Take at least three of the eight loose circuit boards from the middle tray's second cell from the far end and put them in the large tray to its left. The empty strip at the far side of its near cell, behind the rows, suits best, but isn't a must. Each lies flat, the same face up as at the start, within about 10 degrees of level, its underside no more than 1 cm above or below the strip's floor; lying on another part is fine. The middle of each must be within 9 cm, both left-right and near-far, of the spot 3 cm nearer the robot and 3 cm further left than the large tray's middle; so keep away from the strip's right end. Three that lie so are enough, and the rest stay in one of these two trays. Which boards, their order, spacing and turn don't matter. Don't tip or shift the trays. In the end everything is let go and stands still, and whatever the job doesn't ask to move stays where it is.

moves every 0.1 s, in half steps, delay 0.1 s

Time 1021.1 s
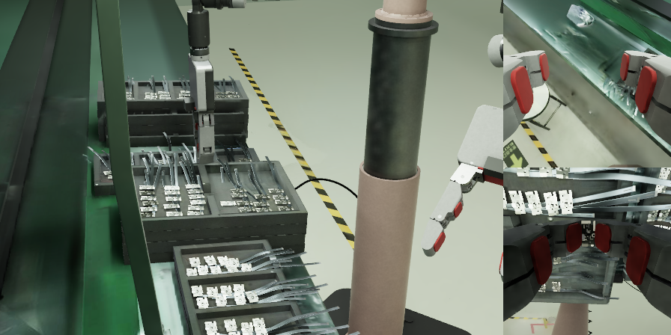C525 R471681660501600499481502598017e491581718 L583643484457566439418499557106e666581595 E500550

R552510414502496506500e491484428
R535504432501498509500e495484440
R522502451500498510500e496486456
R511502470499498506500e497492475
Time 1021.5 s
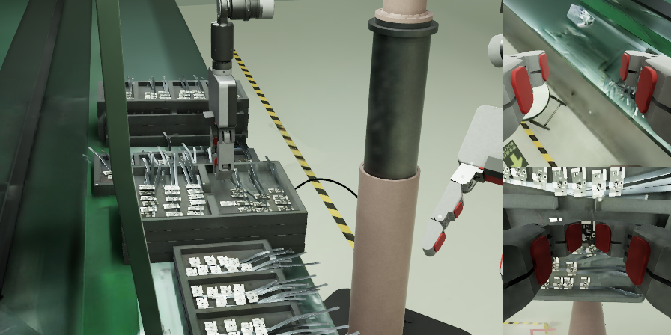C525 R481683643497600500480500598017e489578704 L584643484457566439418499557106e666581595 E500550

R503500490e500496490
hold
hold
hold
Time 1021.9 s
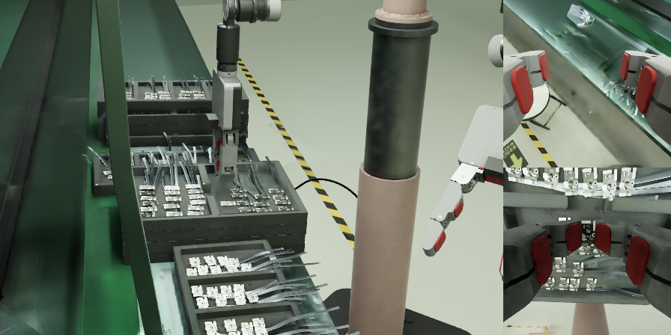C525 R482683641495600499479500598017e489577702 L584643484457566439418499557106e666581595 E500550

hold
hold
hold
hold
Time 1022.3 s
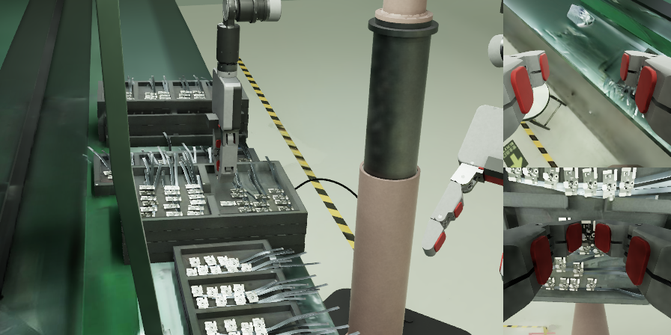C525 R482683641495600499479500598017e489577702 L584643484457566439418499557106e666581595 E500550

hold
hold
R497512500
R494524499
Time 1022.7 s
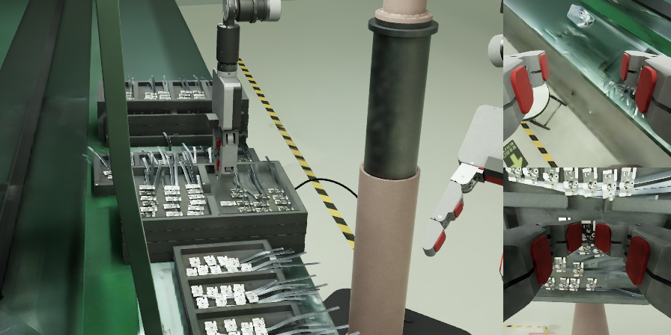C525 R482684640495600499479500598017e489577702 L584643484457566439418499557106e666581595 E500550

R497520502501500502500
R498520501
R500526500
R500528500
